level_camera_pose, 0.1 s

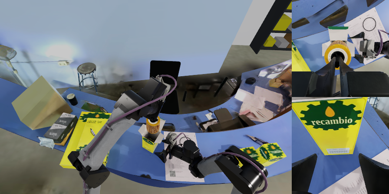R 91 838 358, -82 24 52, 54 5 84, 86. L 44 563 392, 34 76 56, 86 0 -52, 8. Camera 885, 1 75 66, 100 -1 0
R523709340418524552554505584086 L511641348534576556586500448008

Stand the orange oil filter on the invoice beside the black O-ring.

R529700336419526552554502584087 L511641348534576556586500448000
